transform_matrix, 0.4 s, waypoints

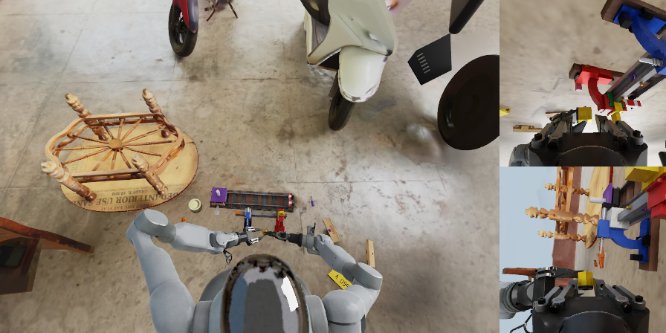R 374 -56 167, 21 97 -9, 9 -11 -99, 22. L 369 -37 178, 28 -75 -60, 95 31 6, 34. Camera 46 17 1541, 47 1 -88, 0 -100 -1
right matrix: 0.973 0.089 0.211 0.374 -0.201 -0.106 0.974 -0.056 0.109 -0.990 -0.085 0.167; gripper: 0.022
left matrix: -0.144 0.949 0.281 0.369 0.584 0.311 -0.750 -0.037 -0.799 0.056 -0.599 0.178; gripper: 0.034

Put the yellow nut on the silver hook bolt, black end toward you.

right matrix: 0.973 0.090 0.211 0.374 -0.201 -0.106 0.974 -0.056 0.110 -0.990 -0.085 0.167; gripper: 0.000
left matrix: -0.146 0.948 0.282 0.362 0.586 0.312 -0.748 -0.018 -0.797 0.056 -0.601 0.191
